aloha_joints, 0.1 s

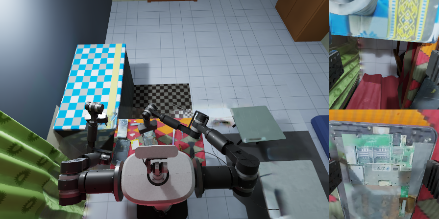R joints -35 112 26 -43 40 89 40, 441 85 33, 0 1 -100, 31 -95 -1, 80. L joints -112 -90 102 -110 -4 130 -16, 486 446 116, 2 2 -100, 5 -100 -2, 80. Camera -159 -18 1426, 50 -2 -86, -4 -100 0
[-1.947, -1.571, 1.776, -1.915, -0.065, 2.267, -0.281, 1.00, -0.617, 1.953, 0.451, -0.759, 0.701, 1.556, 0.692, 1.00]

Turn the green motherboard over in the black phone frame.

[-1.947, -1.571, 1.776, -1.915, -0.065, 2.267, -0.281, 1.00, -0.618, 1.955, 0.450, -0.754, 0.699, 1.553, 0.691, 1.00]
